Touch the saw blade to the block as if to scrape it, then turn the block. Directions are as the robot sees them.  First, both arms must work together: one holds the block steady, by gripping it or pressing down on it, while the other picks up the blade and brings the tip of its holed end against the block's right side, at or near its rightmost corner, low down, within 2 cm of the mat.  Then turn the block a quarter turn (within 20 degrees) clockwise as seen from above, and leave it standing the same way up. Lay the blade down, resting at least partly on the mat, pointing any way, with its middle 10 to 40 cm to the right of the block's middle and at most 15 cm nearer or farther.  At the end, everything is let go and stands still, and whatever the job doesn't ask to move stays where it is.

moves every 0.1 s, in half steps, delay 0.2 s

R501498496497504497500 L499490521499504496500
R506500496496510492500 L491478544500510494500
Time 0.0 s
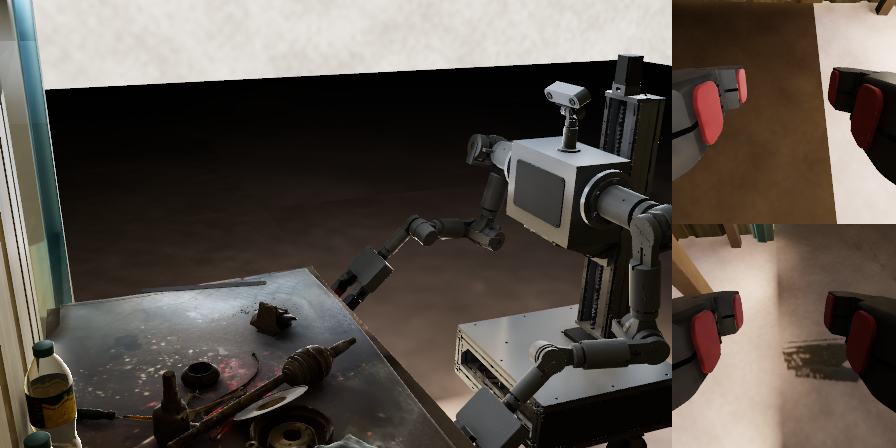C521 R490790795431569477470501595106e626731851 L558810601431568476469502595106e702732643 E500528

R510496491494516485500e461492491 L490468571500516489500
R509492486491520482500e448490486 L485456592500522487500
R510492484491520482500 L485454597499524485500
R508492488491522482500 L487452599500524483500
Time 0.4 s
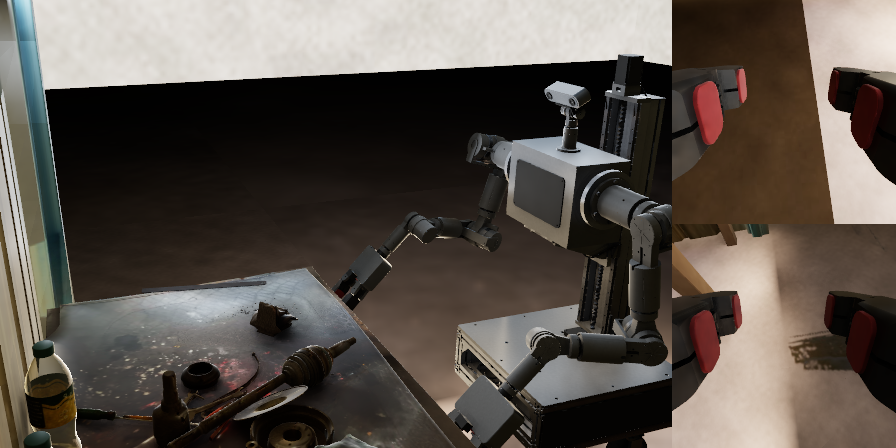C521 R491789792434573480479508597106e621730847 L558806612435573482479505598106e698732641 E500528

R511492487490522482500 L489454600500522483500
R509492486490520482500 L487452597499522485500
R510492484491520482500 L493452599499524485500
R512492485491522482500 L499452601500524483500
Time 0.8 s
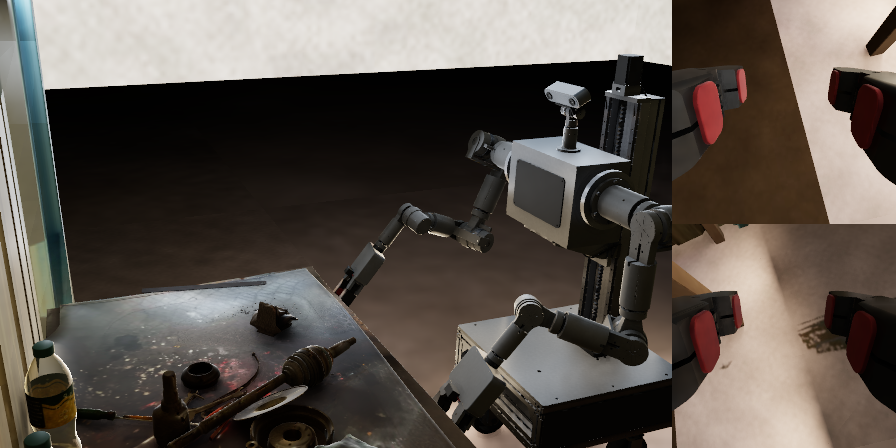C521 R493787789442580484497517599106e612727838 L557797632443582492497508600106e685730639 E500528

R511492487492522480500e449474476 L505454601501524484500
R509492486490522480500e446470483 L507450602501524485500
R510490484489522482500 L518456600500520487500
R509490486491522482500 L527460598500516489500
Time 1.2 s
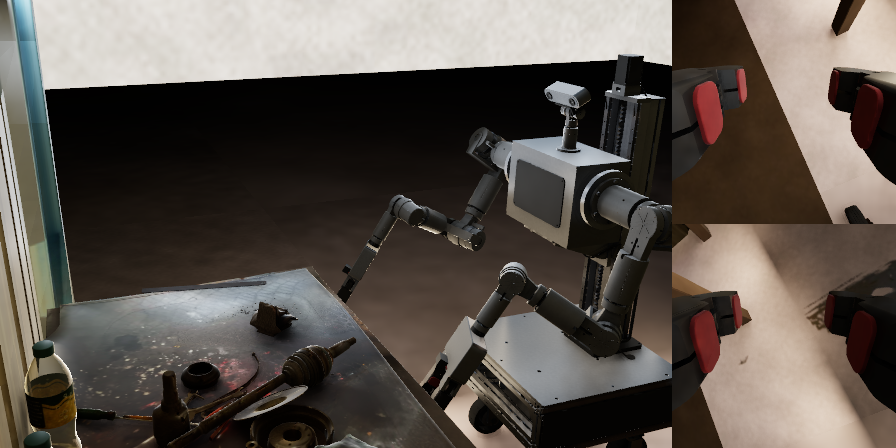C521 R496784784451586486516524596106e603722829 L558788653453588501515507599106e669725641 E500528

R509492486491520482500 L532460598500516489500e450472516
R511492487489520482500e456468491 L538462598499516489500e452470509
R509492486489522482500e456466498 L542462593499516489500
R509492486491522482500 L546464592501516490500
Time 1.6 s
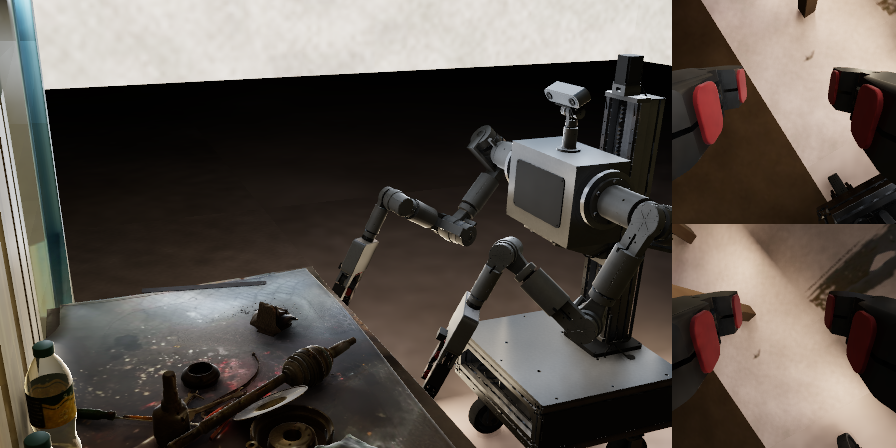C521 R497782781461591487534528590106e594715823 L565781674463593506529506596106e658719648 E500528

R508490488491522482500 L550466594501516490500
R510492489489522482500 L553466590501516492500e467472529
R509492486489522482500 L553466592501516492500e464468524
R509492486491522482500e462462506 L553466592499516489500
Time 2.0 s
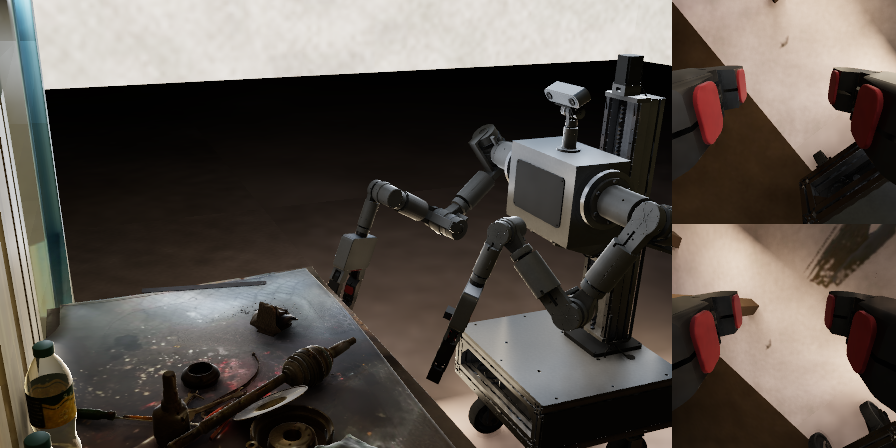C521 R499779778473595485555528579106e585707821 L578773695472596510542503591106e650714656 E500528

R508494490493516485500e468470512 L541472571501512492500
R506496494493512489500 L528476558502510494500
R499500502498508495500 L512486532e482482498
R501504504 L501494511e488488481
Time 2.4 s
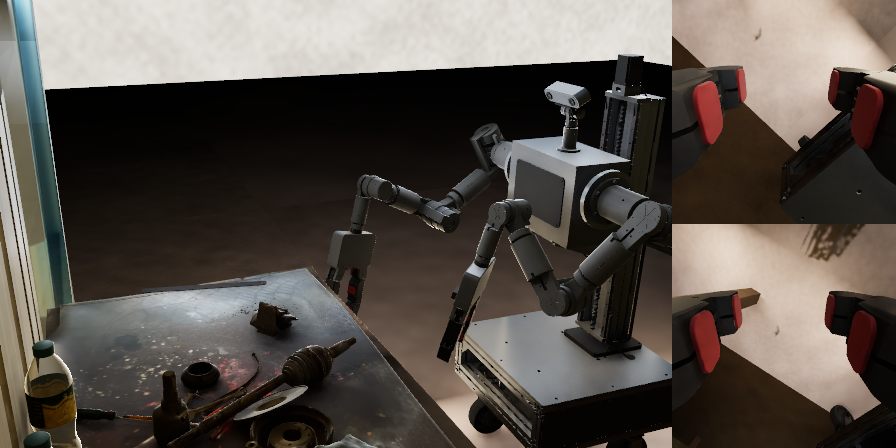C521 R501777774481596481567526570106e580701820 L588769709480597511550500586106e645709662 E500528

R501504504 L497496508
R500504506 L496496507
R500504506 L496494507
R500504506 L496494507
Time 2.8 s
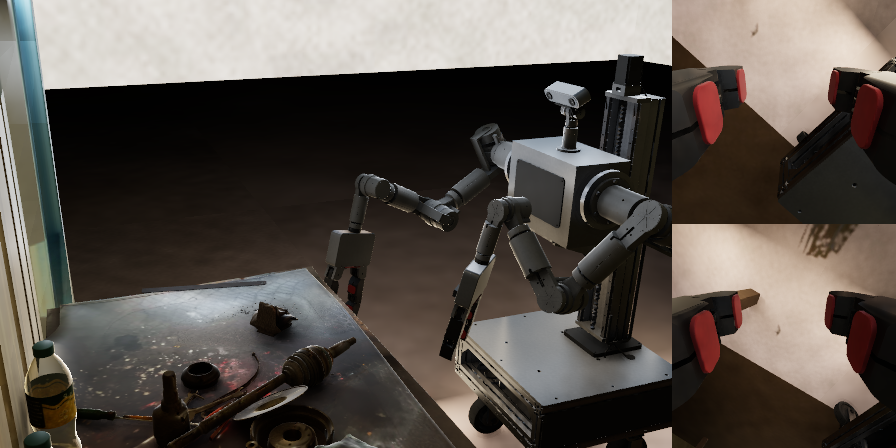C521 R502777774482597482568526569106e579700820 L589768710481598511550501586106e643707661 E500528

R499502504 L497496503
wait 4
R500486500e500486500 L500486500e503488499
R500472500e500472500 L499472502e503474499
R500464500e500464500 L500464500e501466498
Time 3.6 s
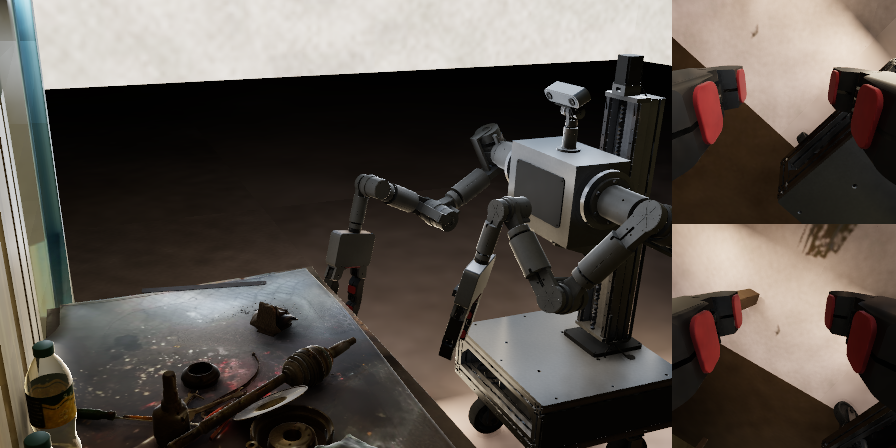C521 R502777774482597482568525569106e579699820 L588768710481597511550501586106e643706661 E500528

R500466500e502460501 L500466500e505464498
R500464500e502458501 L500464500e507462498
R500464500e500460500 L500464500e503464499
R500464500e500464500 L500464500e501466498
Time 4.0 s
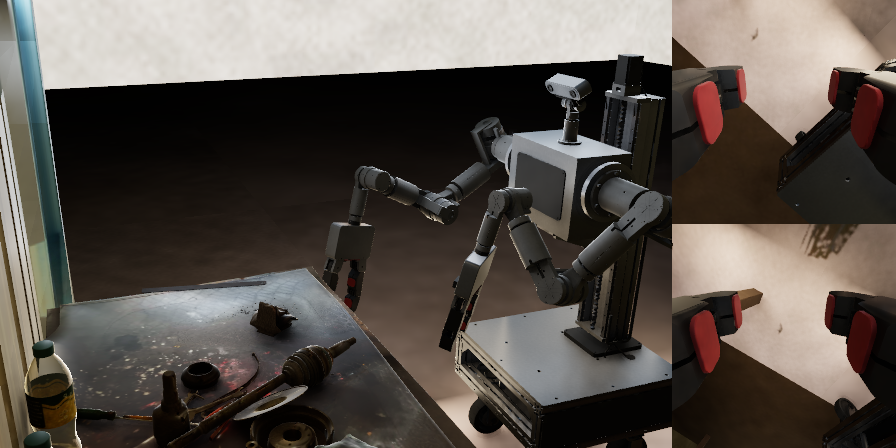C521 R501770774482596481568526569106e578693820 L588761711480597512550500586106e642700662 E500528

R500464500e498464499 L500464500e500466500
R500466500e502460501 L498466499e505464498
R500464500e502456501 L500462500e505462498
R500464500e500460500 L500464500e503464499
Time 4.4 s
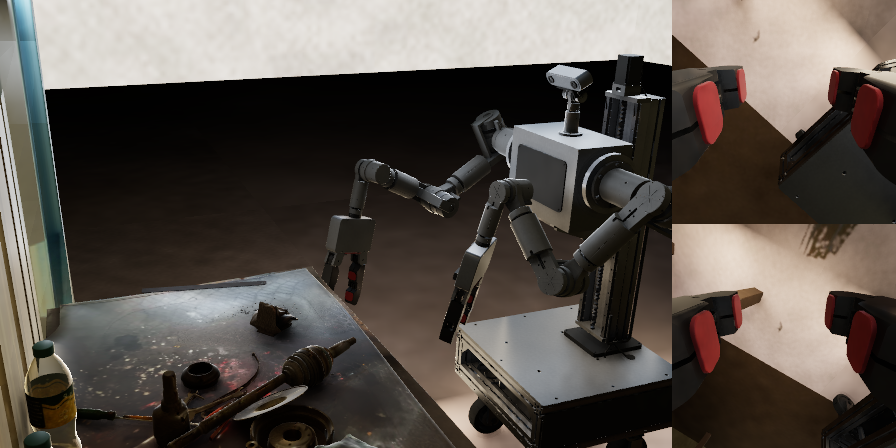C521 R502763774482597482568526569106e579686820 L588753711480597511550500586106e642692661 E500528

R499464502e500464500 L501466498e503466499
R499464502e500464500 L500464500e503466499
R500464500e500464500 L500464500e500466500
R500464500e498464499 L500464500e501466498
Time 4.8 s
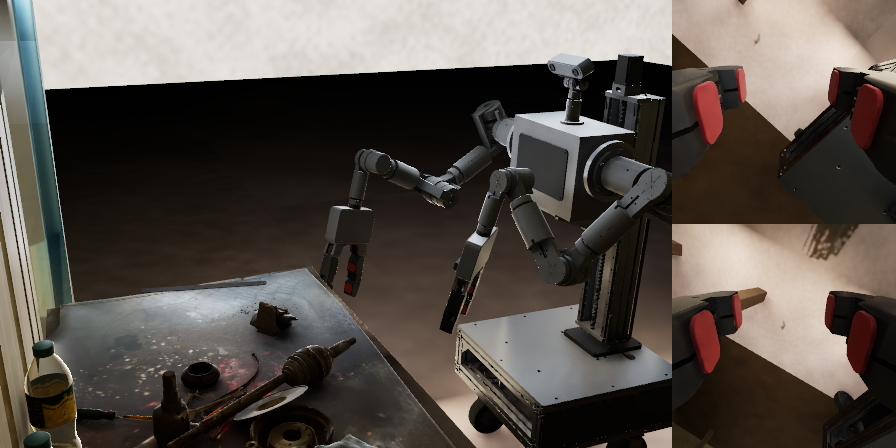C521 R501755774482597481568526569106e579678820 L588746711480597512550500586106e643685662 E500528

R500466500e502460501 L501466498e505464498
R500464500e502458501 L500462500e505462498
R500464500e500462500 L500464500e503464499
R500464500e500464500 L500464500e503466499
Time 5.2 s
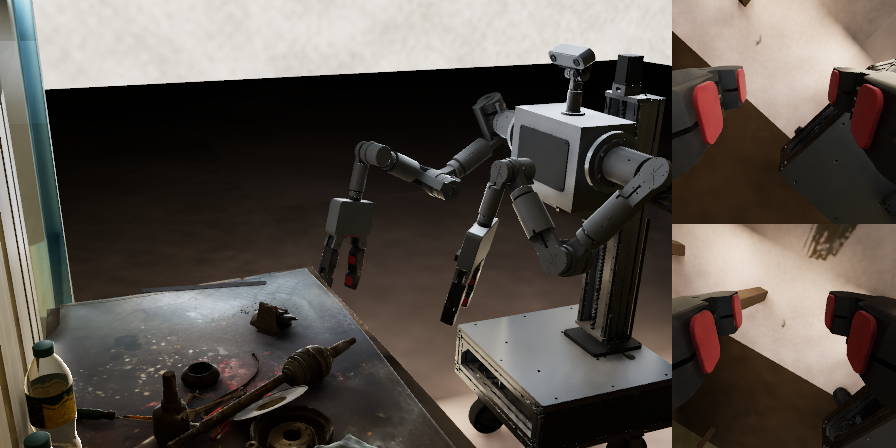C521 R501749774482597481568526569106e579672820 L588740711480597511550500586106e643679662 E500528

R500464500e500464500 L500464500e503466499
R500466500e503460499 L498466499e505464498
R499462502e503456499 L500464500e507462498
R500464500e500460500 L500464500e504464499
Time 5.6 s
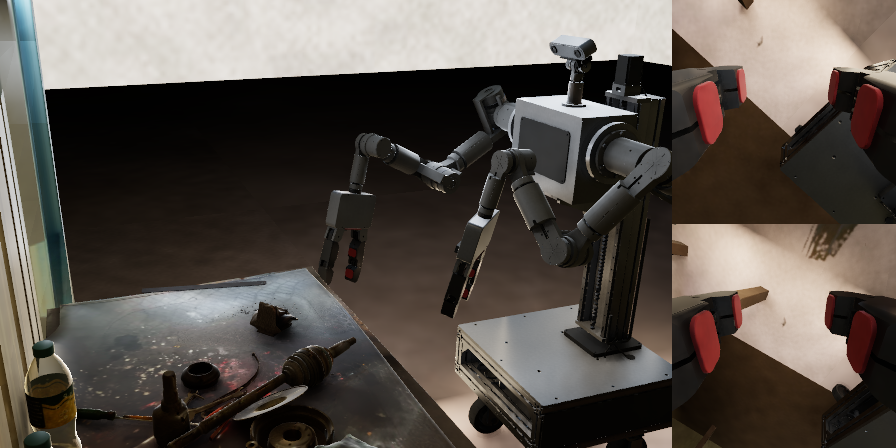C521 R502743774482597482568526569106e578666820 L588733710480597511550500586106e642672661 E500528

R500464500e500462500 L500464500e501466498
R500464500e498464499 L500464500e501466498
R500464500e498464499 L500464500e501466498
R500464500e498464499 L500464500e501466498
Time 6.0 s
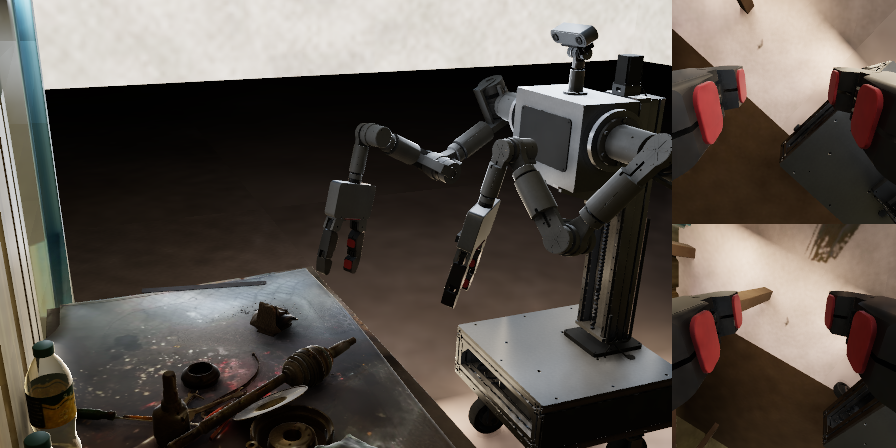C521 R501735774481596481568526569106e579658820 L588725711480597512550500586106e643665662 E500528

R500464500e498464499 L501464498e501466498
R500464500e498462499 L500464500e503466499
R500466500e500462500 L500464500e502466501
R500464500e498464499 L500464500e500466500
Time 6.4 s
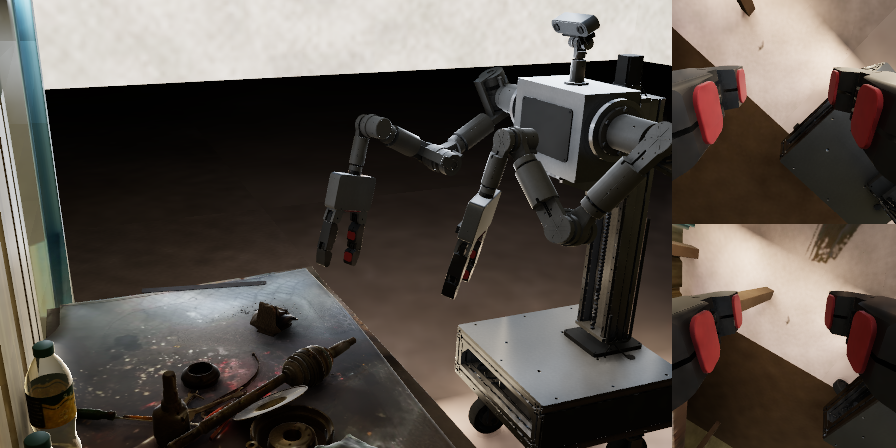C521 R501728774481596481568526569106e579651820 L588719711480597512550500586106e643658662 E500528

R500464500e498464499 L500464500e501466498
R500466500e498464499 L501464498e501466498
R500464500e498464499 L500464500e501466498
R500464500e498464499 L500466500e501466498
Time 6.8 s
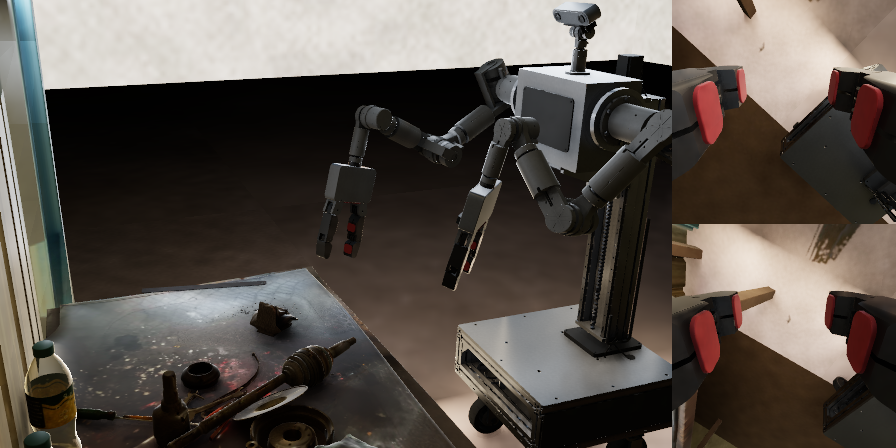C521 R501720774481596481568526569106e579643820 L588711711480597512550500586106e643650662 E500528

R500464500e500462500 L500464500e503466499
R500464500e500462500 L501464498e503466499
R500464500e498464499 L501464498e501466498
R500464500e498464499 L500464500e500466500
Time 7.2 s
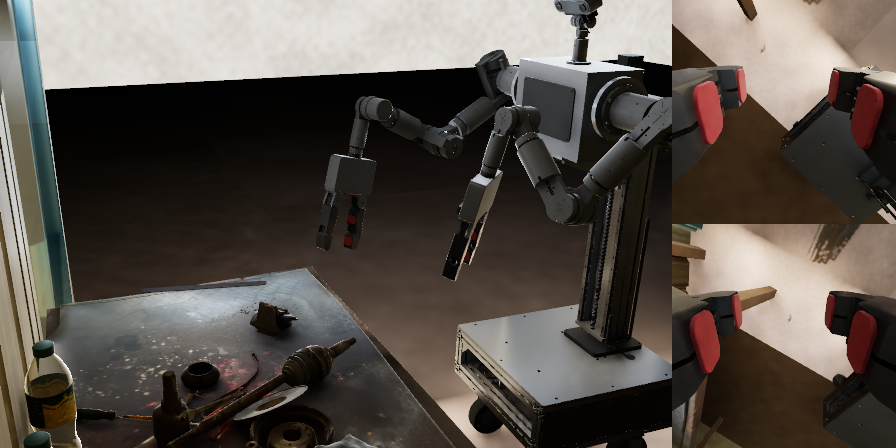C521 R501713774481596481568526569106e579636820 L588704711480597512550500586106e643643662 E500528

R500466500e502460501 L500466500e504464499
R500464500e503458499 L500464500e505462498
R500464500e501460498 L500464500e503464499
R500464500e500464500 L500464500e502466501
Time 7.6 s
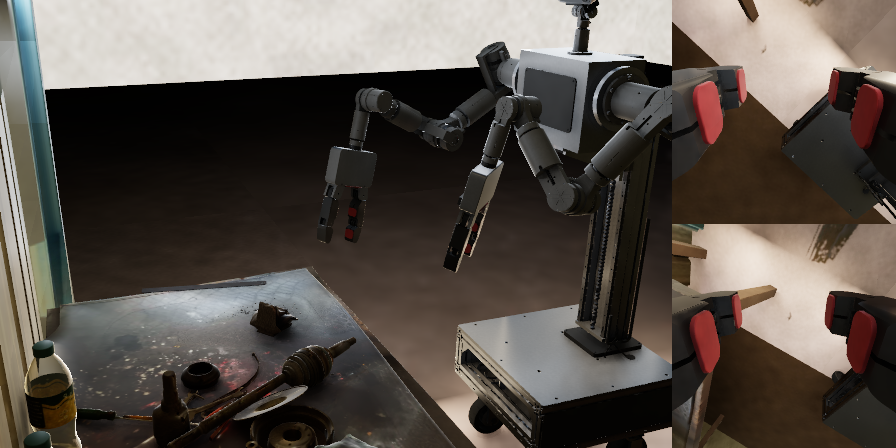C521 R501707774482597481568526569106e579630820 L588698711480597511550500586106e643637662 E500528

R500474500e498472499 L500474500e501476498
R499490502e502484501 L500490500e505488498
R500494500e500492500 L500494500e503494499
Re498498499 Le501500498
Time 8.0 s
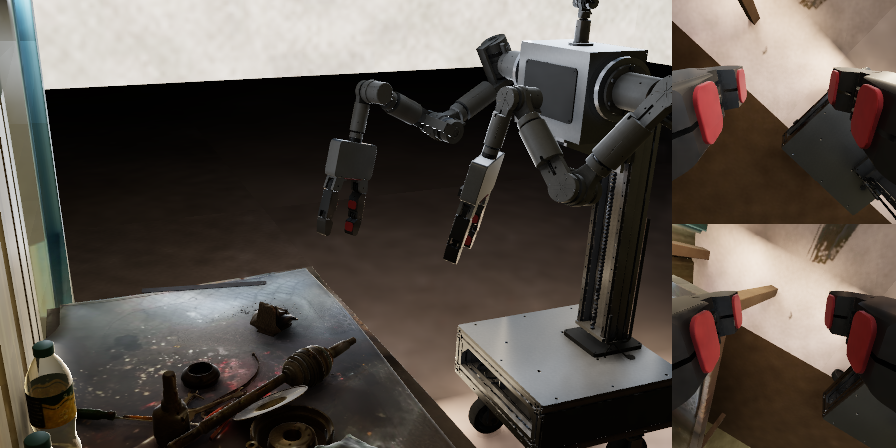C521 R501701774482596481568526569106e578625820 L588691711480597512550500586106e643632662 E500528

Re498498499 Le501502498
Re498498499 Le501502498
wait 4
B505501499
B510502499
B514503499
B518503500
B519504500
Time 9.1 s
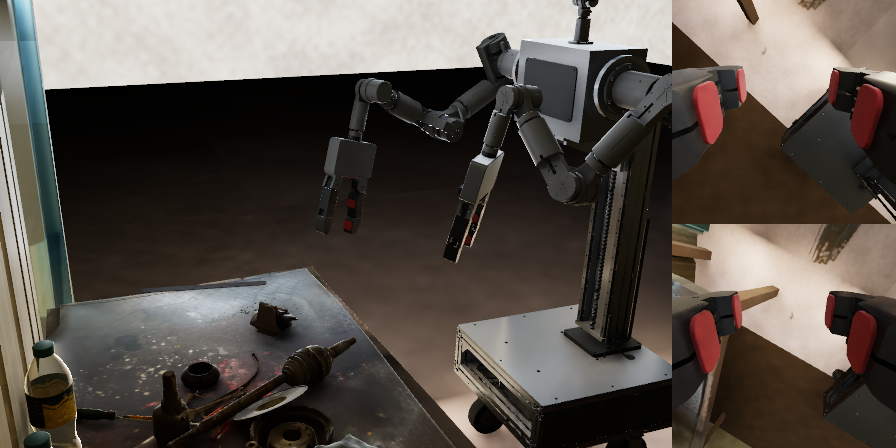C521 R500701774482596481568526569106e578624820 L587692711480597512550500586106e642631661 E500528

B520505500
B520505500
B520505500
B520505500
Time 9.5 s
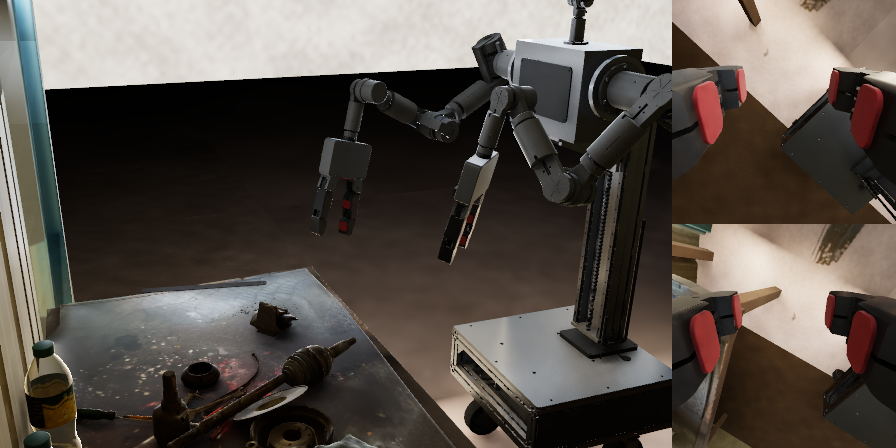C521 R496701772482596481568526569106e574624818 L583692709480597512550500586106e638631659 E500528

B520505500
B520505500
B520505500
B520505500
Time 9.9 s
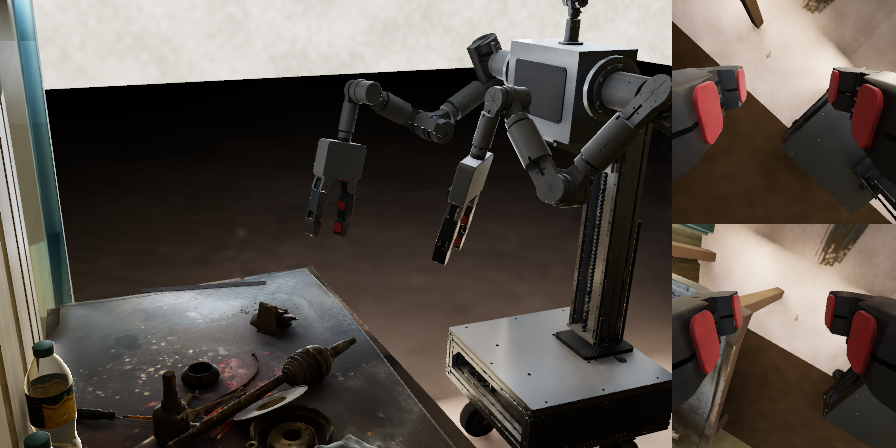C521 R492701769482596481568526569106e569624815 L579692706480597512550500586106e634631657 E500528

B520505500
B520505500
B520505500
B520505500
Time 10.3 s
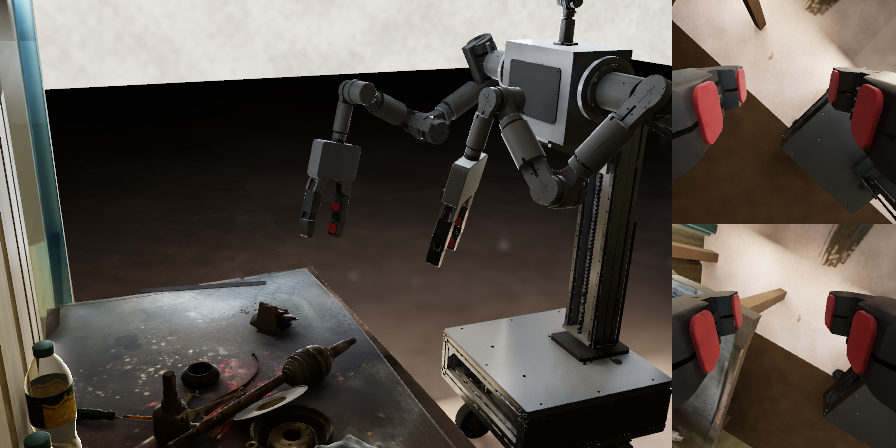C521 R487701766482596481568526569106e565624812 L575692704480597512550500586106e629631654 E500528

B521505500
B521505500
B521505500
B520505500
